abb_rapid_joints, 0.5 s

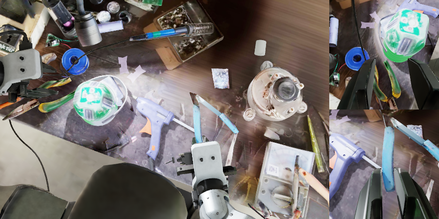R joints -33 -52 74 -31 53 8 -44, 211 -41 77, 70 42 -57, 52 -86 0, 12. L joints 16 78 15 4 -39 3 -69, 203 261 133, 30 -65 -70, -88 -47 5, 37. Camera 111 -7 1017, 14 6 -99, 39 -92 0
T_ROB_R: MoveAbsJ [-32.9,-52.1,74.1,-31.5,52.8,8.0,-43.8], vmax, fine, tool0;
T_ROB_R: g_MoveTo 12.4;
T_ROB_L: MoveAbsJ [15.8,77.8,15.2,3.6,-38.6,2.7,-68.6], vmax, fine, tool0;
T_ROB_L: g_MoveTo 36.7;

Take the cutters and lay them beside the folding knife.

T_ROB_R: MoveAbsJ [-37.4,-56.4,75.1,-32.2,52.6,9.5,-32.6], vmax, fine, tool0;
T_ROB_R: g_MoveTo 0.0;
T_ROB_L: MoveAbsJ [12.1,80.2,11.0,-2.4,-37.8,4.3,-68.3], vmax, fine, tool0;
T_ROB_L: g_MoveTo 36.4;
